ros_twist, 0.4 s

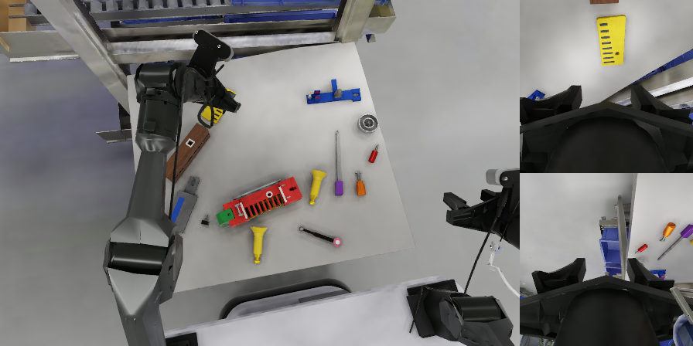R 208 -325 147, 55 -6 -83, 10 99 0, 58. L 536 102 122, 41 -31 -86, 70 71 7, 59. Camera 161 84 750, 27 -6 -96, -19 -98 1

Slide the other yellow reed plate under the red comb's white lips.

right_twist: {linear: {x: 0.000, y: 0.000, z: 0.000}, angular: {x: 0.00, y: 0.00, z: 0.00}}
right_gripper: {position: 0.058}
left_twist: {linear: {x: 0.022, y: 0.011, z: -0.114}, angular: {x: 0.00, y: 0.19, z: 0.06}}
left_gripper: {position: 0.058}
